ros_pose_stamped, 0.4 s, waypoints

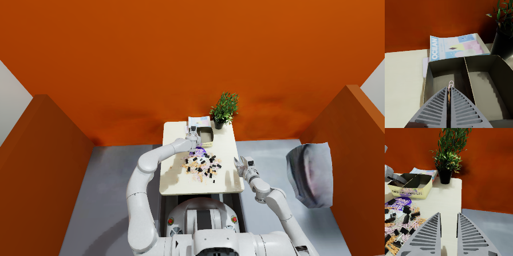R 534 -229 128, 84 11 -53, 14 -99 1, 35. L 767 42 50, 66 -8 -74, -12 -99 0, 5. Camera -81 60 1238, 62 0 -79, -2 -100 -1
right_pose: {position: {x: 0.5341, y: -0.2292, z: 0.1282}, orientation: {x: -0.872, y: -0.063, z: -0.485, w: 0.030}}
right_gripper: {position: 0.0349}
left_pose: {position: {x: 0.7670, y: 0.0425, z: 0.0499}, orientation: {x: 0.932, y: -0.055, z: 0.357, w: 0.020}}
left_gripper: {position: 0.0046}

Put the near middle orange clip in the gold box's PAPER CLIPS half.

right_pose: {position: {x: 0.5341, y: -0.2292, z: 0.1281}, orientation: {x: -0.872, y: -0.063, z: -0.485, w: 0.030}}
right_gripper: {position: 0.0365}
left_pose: {position: {x: 0.7687, y: 0.0422, z: 0.0508}, orientation: {x: 0.932, y: -0.054, z: 0.359, w: 0.019}}
left_gripper: {position: 0.0167}
